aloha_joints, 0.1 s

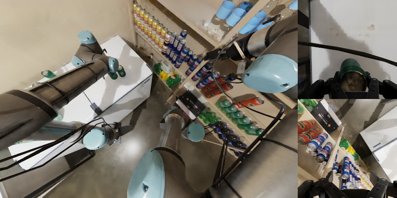R joints 45 -127 112 -95 -71 -41, 370 -359 421, 46 0 -89, 0 100 0, 88. L joints 74 -81 113 -123 -90 37, 517 288 120, 0 0 -100, 80 60 0, 63. Camera 76 2 768, 27 -5 -96, -6 -100 3
[1.287, -1.406, 1.975, -2.142, -1.571, 0.644, 0.72, 0.789, -2.218, 1.947, -1.661, -1.242, -0.718, 1.00]

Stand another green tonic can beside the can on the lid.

[1.285, -1.405, 1.978, -2.145, -1.571, 0.642, 0.27, 0.789, -2.218, 1.947, -1.661, -1.242, -0.718, 1.00]
